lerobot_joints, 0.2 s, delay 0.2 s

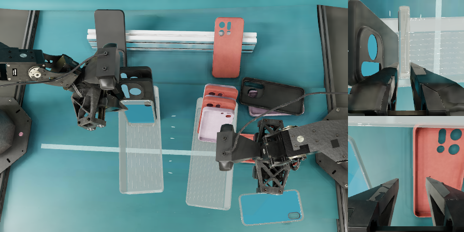R joints 12 -11 44 1 55 14, -49 -212 76, 0 2 -100, 100 -6 0, 28. L joints 16 -15 42 -26 31 30, 55 104 140, -7 -59 -81, -99 -4 11, 10. Camera -158 -31 790, 28 3 -96, 4 -100 -2
{"right_j1.pos": 11.9, "right_j2.pos": -10.6, "right_j3.pos": 43.8, "right_j4.pos": 0.9, "right_j5.pos": 55.4, "right_j6.pos": 14.2, "right_grip.pos": 41, "left_j1.pos": 16.1, "left_j2.pos": -14.8, "left_j3.pos": 42.1, "left_j4.pos": -25.7, "left_j5.pos": 31.1, "left_j6.pos": 29.6, "left_grip.pos": 14}

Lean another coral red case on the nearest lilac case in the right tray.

{"right_j1.pos": 11.9, "right_j2.pos": -10.6, "right_j3.pos": 43.8, "right_j4.pos": 0.9, "right_j5.pos": 55.4, "right_j6.pos": 14.2, "right_grip.pos": 42, "left_j1.pos": 16.3, "left_j2.pos": -14.3, "left_j3.pos": 42.3, "left_j4.pos": -26.3, "left_j5.pos": 30.3, "left_j6.pos": 30.4, "left_grip.pos": 0}
